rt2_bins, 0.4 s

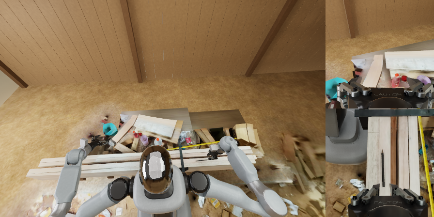R 222 -407 281, 0 22 -98, 100 2 1, 24. L 417 457 410, 75 -29 -59, -35 -94 1, 101. Camera -109 -35 1417, 62 -1 -78, -6 -100 -3

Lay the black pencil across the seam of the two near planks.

0 126 128 128 127 130 129 196 128 128 128 128 128 128 0
